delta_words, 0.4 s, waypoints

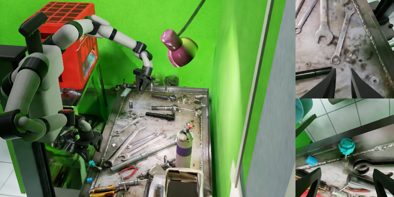R -241 1004 1123, 18 98 -9, 49 0 87, 74. L -39 935 1537, -29 80 -53, -87 0 49, 21. Camera 1077, 0 54 84, 100 0 0

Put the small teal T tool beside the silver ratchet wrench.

R left 9 down 52 away 4 cw 1 close 30 L right 0 open 1
